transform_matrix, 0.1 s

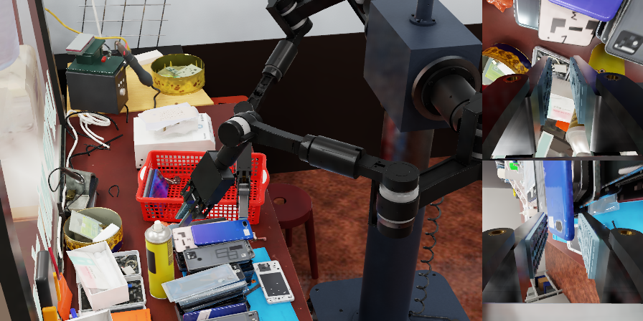R 473 91 117, 16 90 -41, -3 -41 -91, 27. L 638 152 178, 46 -19 -87, -27 90 -34, 16. Camera 760 1720 1394, -14 -82 -55, -99 17 0
right matrix: 0.987 -0.026 0.160 0.473 -0.157 -0.408 0.899 0.091 0.042 -0.913 -0.407 0.117; gripper: 0.027
left matrix: -0.847 -0.271 0.457 0.638 -0.390 0.901 -0.188 0.152 -0.361 -0.338 -0.869 0.178; gripper: 0.016

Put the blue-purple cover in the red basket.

right matrix: 0.987 -0.027 0.160 0.474 -0.157 -0.408 0.899 0.101 0.041 -0.913 -0.407 0.119; gripper: 0.028
left matrix: -0.847 -0.271 0.457 0.638 -0.390 0.901 -0.188 0.152 -0.361 -0.338 -0.869 0.177; gripper: 0.017
